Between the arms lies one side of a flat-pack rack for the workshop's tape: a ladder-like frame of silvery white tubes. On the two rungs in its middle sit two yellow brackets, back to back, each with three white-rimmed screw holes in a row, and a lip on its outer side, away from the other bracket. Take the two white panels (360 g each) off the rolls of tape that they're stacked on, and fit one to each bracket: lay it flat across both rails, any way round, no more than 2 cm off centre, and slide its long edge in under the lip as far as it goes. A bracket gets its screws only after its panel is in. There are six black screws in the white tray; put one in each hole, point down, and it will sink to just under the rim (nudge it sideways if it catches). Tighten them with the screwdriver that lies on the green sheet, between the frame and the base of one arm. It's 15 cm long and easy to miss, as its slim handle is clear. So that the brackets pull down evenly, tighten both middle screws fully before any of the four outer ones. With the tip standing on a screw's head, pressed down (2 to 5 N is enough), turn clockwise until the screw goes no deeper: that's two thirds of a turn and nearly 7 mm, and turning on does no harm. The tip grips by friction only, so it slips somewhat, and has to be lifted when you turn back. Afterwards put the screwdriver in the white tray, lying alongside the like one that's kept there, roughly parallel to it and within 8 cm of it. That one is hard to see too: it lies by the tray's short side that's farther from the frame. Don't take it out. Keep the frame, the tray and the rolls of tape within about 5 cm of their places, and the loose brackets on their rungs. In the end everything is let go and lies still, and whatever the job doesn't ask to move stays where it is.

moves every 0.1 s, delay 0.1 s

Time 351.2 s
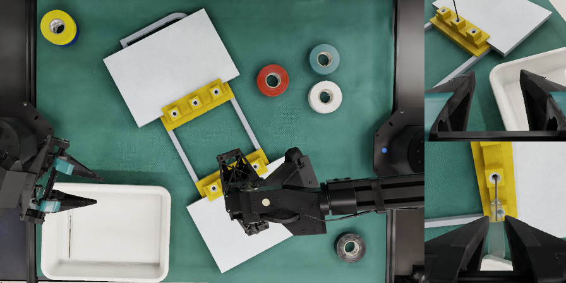C592 R516684227500600498533498406009 L450672225588538472470500405039

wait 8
R500489500
R500479500
R498477500499478501491
R498478500498456502491
R496484501498445502491
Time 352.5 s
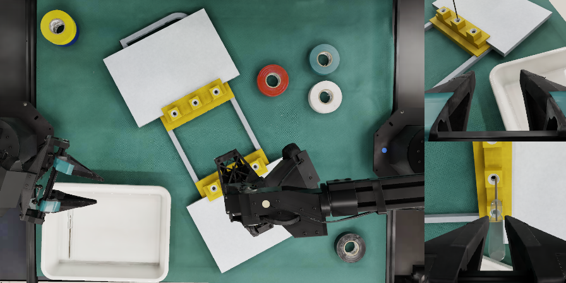C592 R517681226503600499550497413009 L450672225588538472470500405039

R495487503498443503491
R493490508498444503491
R491491514498445503491
R487492521498446503491
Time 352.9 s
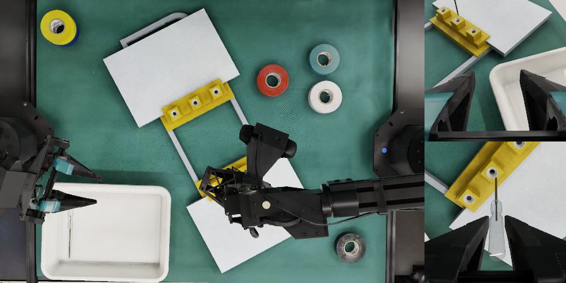C592 R516679226504600498596496471009 L450672225588538472470500405039

R485493525498448503491
R483493529498449503491
R482493530499449503491
R480493533499449503491
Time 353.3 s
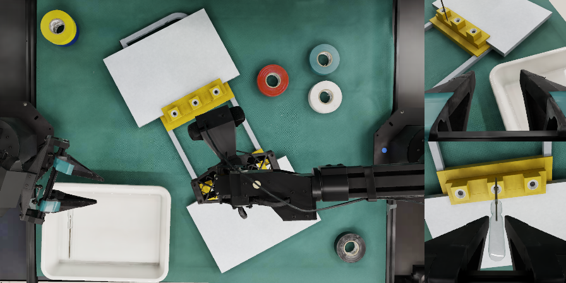C592 R513679232504600499591497541009 L450672225588538472470500405039

R479492536499450503491
R478492537499451503491
R478492538499451503491
R479491537499450503491
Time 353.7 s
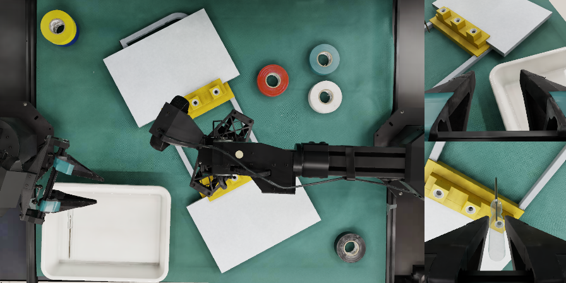C592 R508679243504600499545499589009 L450672225588538472470500405039

R479491537499450504491
R479490536499450504491
R480491535499450504491
R482491532499449503491
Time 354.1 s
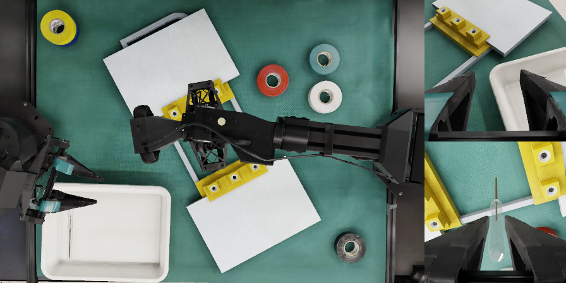C592 R503679255504600500478500598009 L450672225588538472470500405039

R484490529499448504491
R486489525499447504491
R488489522498447503491
R491489518499446503491
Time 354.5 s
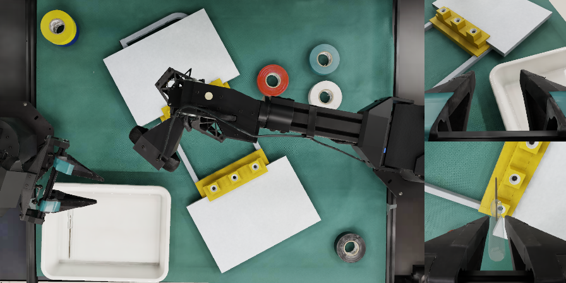C592 R498679265503600501415502552009 L450672225588538472470500405039

R493490513499445503491
R495491508499444504491
R497493505498443504491
R498495504498443503491
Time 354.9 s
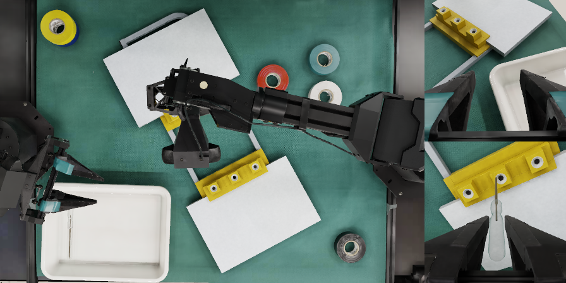C592 R497680269502600500401502489009 L450672225588538472470500405039

R499495503499442503491
R500497504499443502491
R501496505499443502491
R500495504499465503491
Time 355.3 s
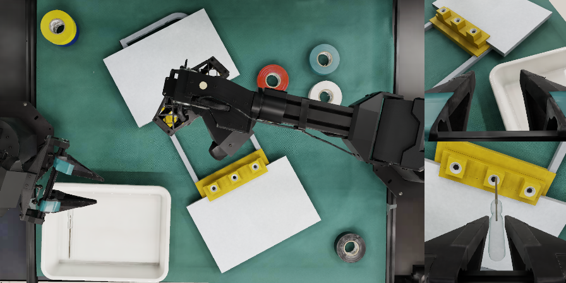C592 R495681269501600499436500423009 L450672225588538472470500405039

R500495504500487503491
R501497503
R501497502
R501497503
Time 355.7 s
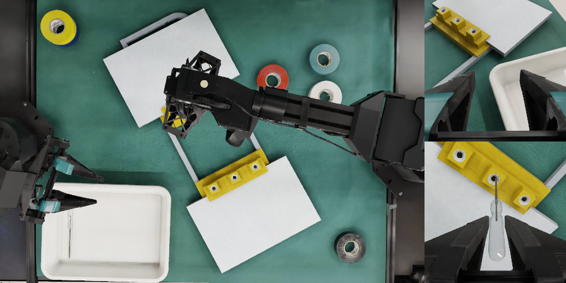C592 R495682270500600499454499411009 L450672225588538472470500405039

R501497503
R501497503
R501497503
R501496503
R501497503
R501497503
R501497503
R501497503
R500497505
R500497507
R500496507500524501491
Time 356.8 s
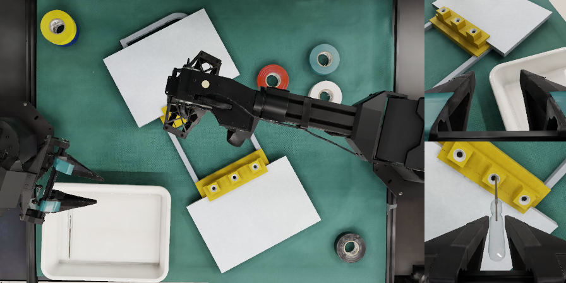C592 R495682270500600499455499411010 L450672225588538472470500405039

R499497506501548501491
R499497506501562501491
R500498505501564501491
R500497505501564501491
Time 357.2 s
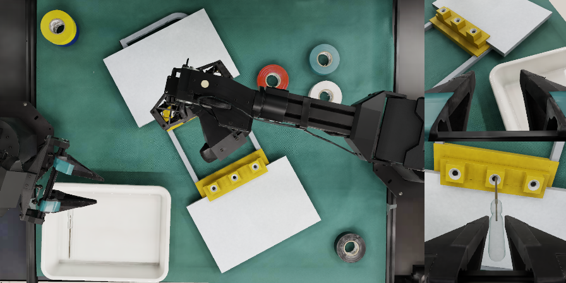C592 R496682270499600500413499451010 L450672225588538472470500405039

R500498506501564500491
R500499505501563500491
R500499505501563500491
R500499505501563501491
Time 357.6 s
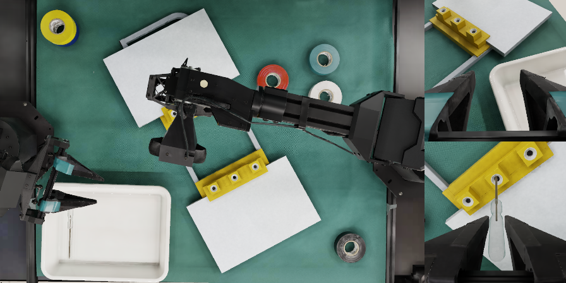C592 R496682269500600501405500531009 L450672225588538472470500405039

R500499505501564501491
R500499504501564501491
R500499505500564501491
R500498504500564501491
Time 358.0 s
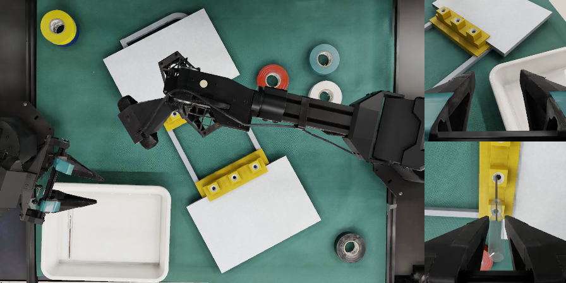C592 R496682268501600501469499595009 L450672225588538472470500405039

R500498505501564500491
R499498504501563501491
R500498504501563501491
R500498505501564501491
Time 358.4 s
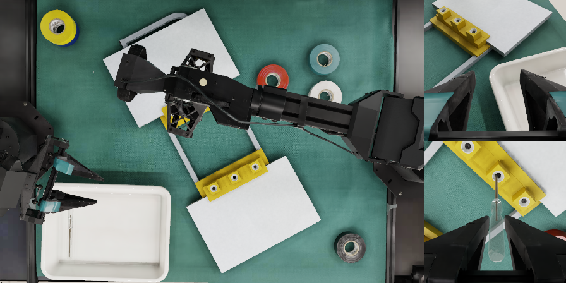C592 R495683268502600500549499587009 L450672225588538472470500405039

R500499505501563501491
R500498505501564501491
R500498504501564501491
R501498505501564501491
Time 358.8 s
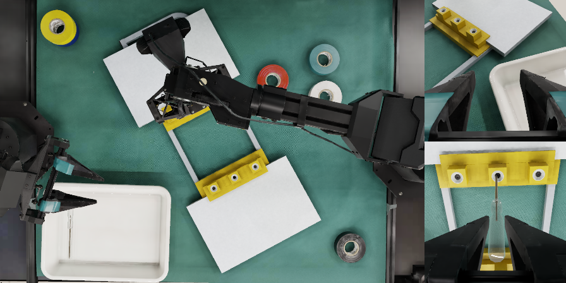C592 R494683268502600499595499532009 L450672225588538472470500405039

R501498504501563500491
R501497504501563500491
R502497504501563500491
R501498505501564501491
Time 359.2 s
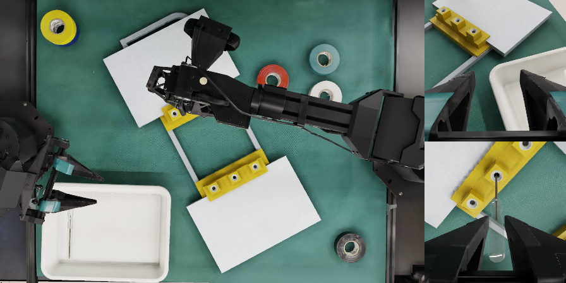C592 R493683269501600498587498451009 L450672225588538472470500405039

R501497504501563501491
R502497504501563500491
R502497503501563500491
R502496504501540501491
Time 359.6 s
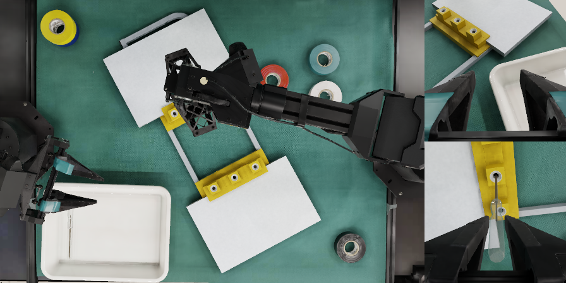C592 R494684270500600498513498401009 L450672225588538472470500405039

R502496504501516501491
R502497504500504500491
R502496503
R500500500500500500491
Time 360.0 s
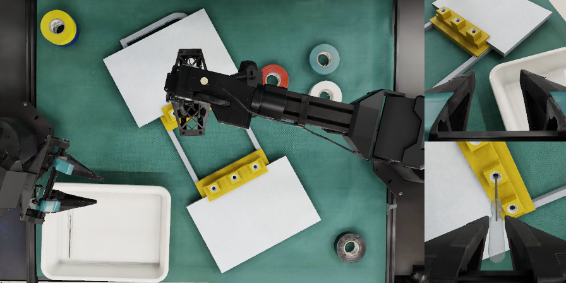C592 R494684270500600498500498400009 L450672225588538472470500405039

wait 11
R500489500
R500480501
R500477500499476501491
R499477501499453502491
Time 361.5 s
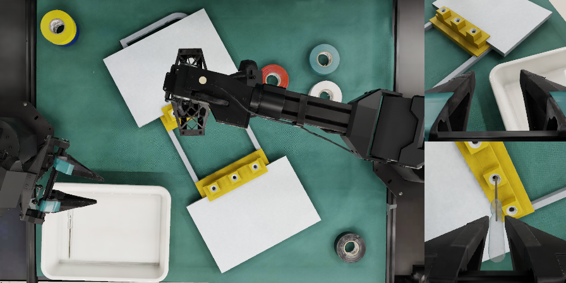C592 R494682270502600498505498400010 L450672225588538472470500405039

R498484501499441503491
R497487501499438504491
R496489500499438504491
R495489500500438504491
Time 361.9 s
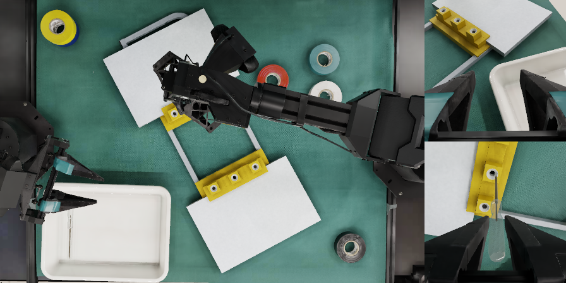C592 R493680269503600497579496438009 L450672225588538472470500405039

R494490499500437505491
R492489497500436505491
R491489496501436505491
R490489496501437506491
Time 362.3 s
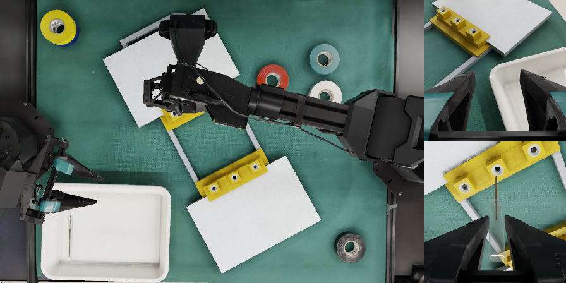C592 R492680267503600498598498517009 L450672225588538472470500405039

R490488496502436506491
R489488495502436506491
R488488494502436506491
R488488494502436506491
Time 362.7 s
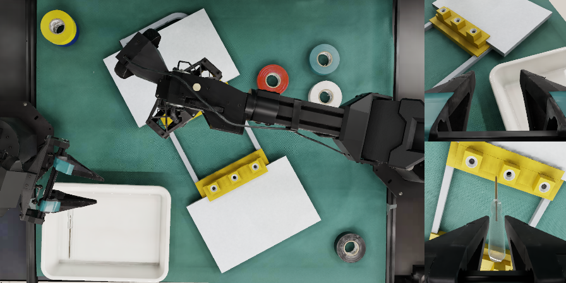C592 R491680264501600499552500585009 L450672225588538472470500405039

R488487495503436507491
R489488496503436506491
R489487495504436506491
R489487495504436506491
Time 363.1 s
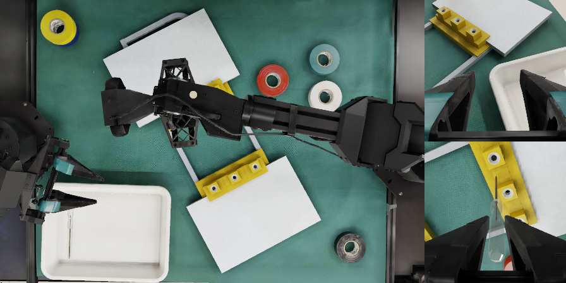C592 R490680263498600501481499598009 L450672225588538472470500405039

R490487496504437506491
R491488497504437505491
R492488498504437504491
R494487498505437504491
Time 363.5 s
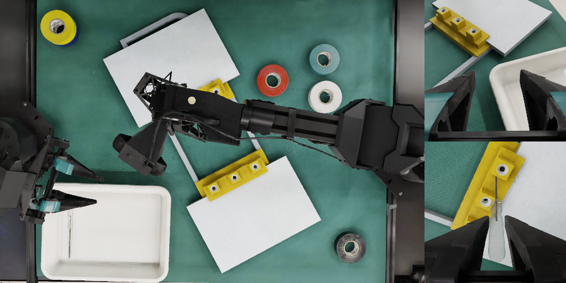C592 R488680263494600502409494542009 L450672225588538472470500405039

R495489499505438504491
R496491499504438503491
R498492499504438502491
R499492499504438502491
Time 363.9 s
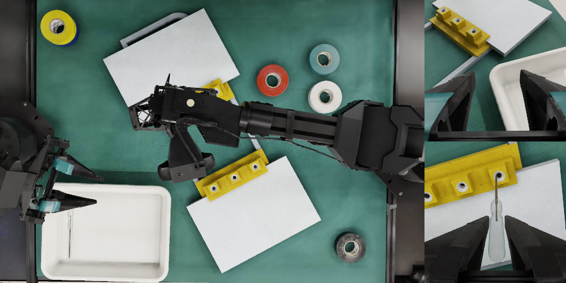C592 R486681264492600502408494461009 L450672225588538472470500405039

R499494499504438502491
R499492500504438503491
R500492501503462503491
R500494500501486502491
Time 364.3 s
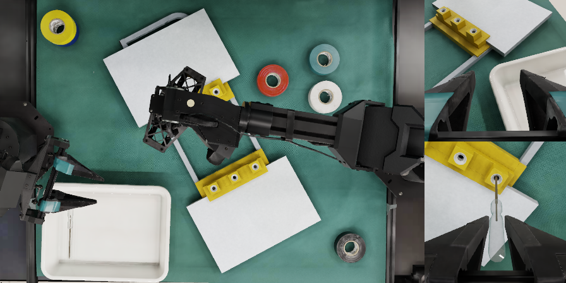C592 R485682264491600501457497410010 L450672225588538472470500405039

R500496501500498502491
R500499501
hold
R500497501
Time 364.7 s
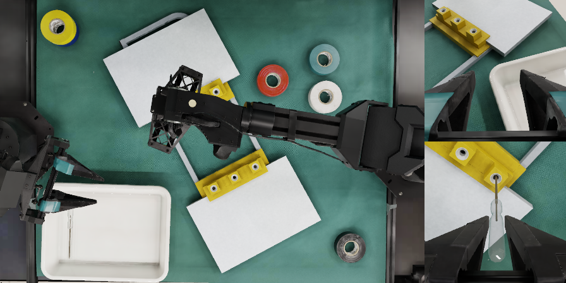C592 R485682264491600501459497409010 L450672225588538472470500405039

R500497500
R500498501
R500497500
R501498500
R500497501
R500497500
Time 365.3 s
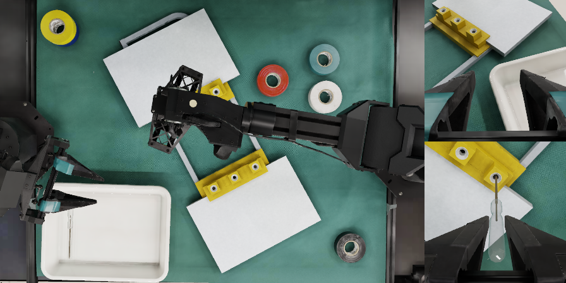C592 R485682264490600501459497409010 L450672225588538472470500405039

R500497501
R501498500
R500497501
R500497501498524501491
R500498500496547501491
R501498500495559501491
R500499501495562502491
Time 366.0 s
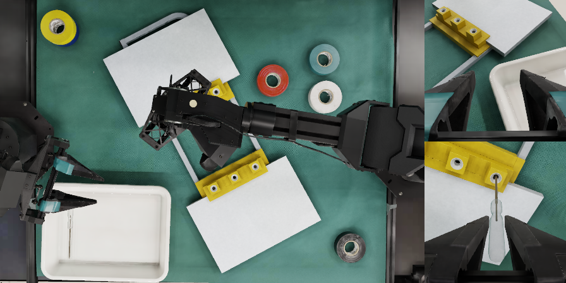C592 R486683264490599501428494431010 L450672225588538472470500405039

R500498501495563502491
R500498501495563501491
R500498500495563501491
R500498500495563501491
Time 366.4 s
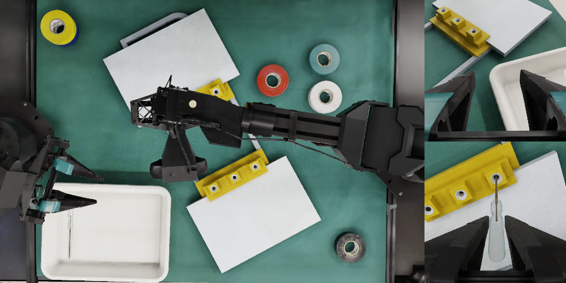C592 R487683263490599502401490506010 L450672225588538472470500405039

R500498500495563502491
R499498501495562502491
R499498501495562502491
R499498500495563502491
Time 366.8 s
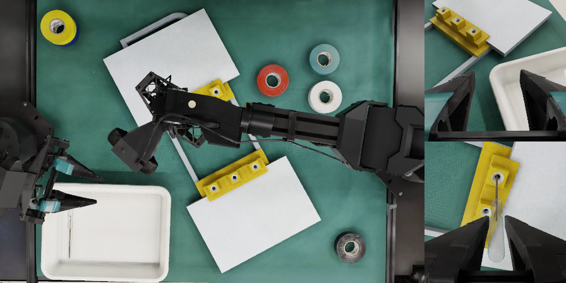C592 R487683262491600503446493584009 L450672225588538472470500405039

R499499501495563502491
R499498501495562502491
R499499502495563502491
R499498501495563502491
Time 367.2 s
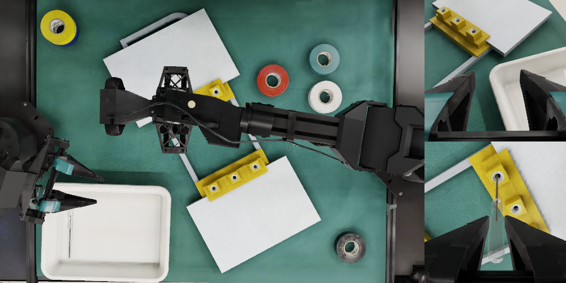C592 R486684261492600502515499599009 L450672225588538472470500405039

R499499502495563502491
R499499501495563502491
R500499502495563502491
R500499503495563502491
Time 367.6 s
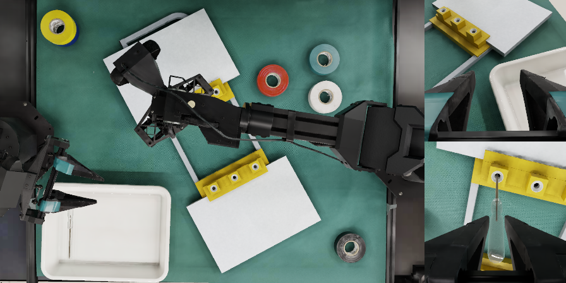C592 R485684261492600501583506555009 L450672225588538472470500405039

R500497502495562502491
R500496502494562502491
R501495502495563502491
R501496503495563501491
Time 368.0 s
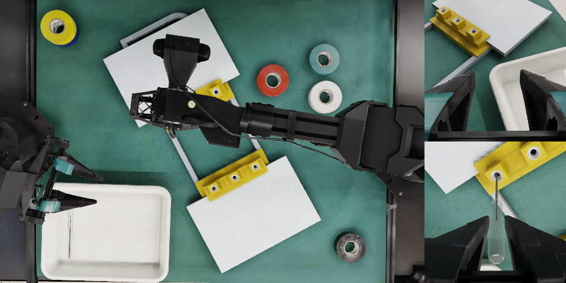C592 R484684262491600500597508476009 L450672225588538472470500405039

R502497503495563501491
R501496503495563502491
R501497503495563501491
R501496503495563501491
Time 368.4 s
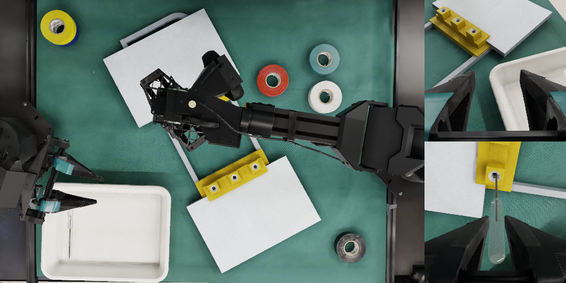C592 R484684263490600500548505412009 L450672225588538472470500405039

R502497503497539501491
R501498502499515501491
R501498502499503501491
R501497502
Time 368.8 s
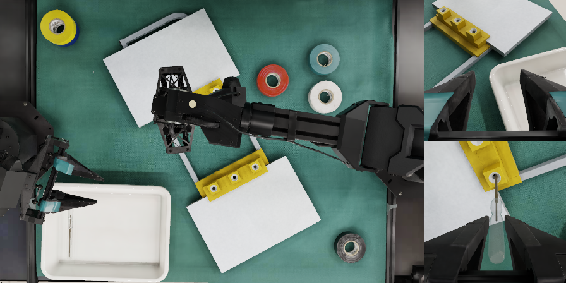C592 R484684263490599501506501400009 L450672225588538472470500405039

R500500500500500500491
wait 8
R500490501
R500480500
R501478501502477500491
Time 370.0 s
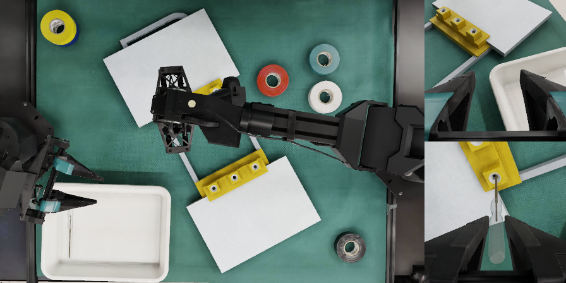C592 R484684263491600500506501400009 L450672225588538472470500405039

R500477501504453501491
R500482502504440502491
R500486502504439502491
R502488504504439502491
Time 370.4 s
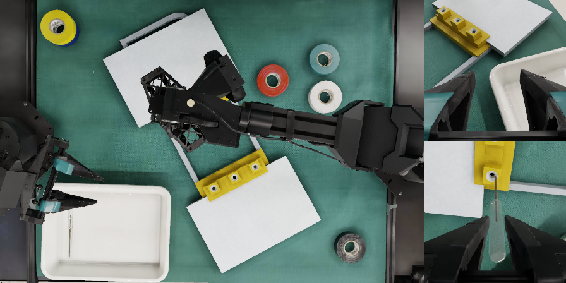C592 R485681262494600499561503421009 L450672225588538472470500405039

R505486507505439502491
R509487511504440501491
R511486513504441501491
R514485516504442501491
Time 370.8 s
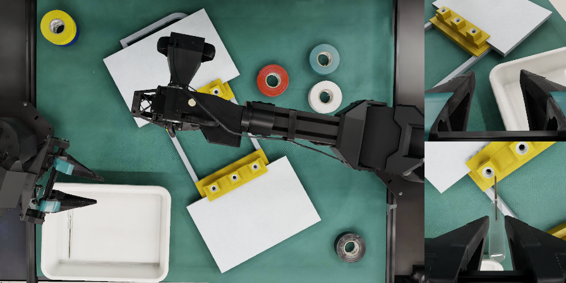C592 R487681261496600499600504501009 L450672225588538472470500405039

R516485517503442501491
R517484518503443501491
R517479517502442503491
R517478517502442503491
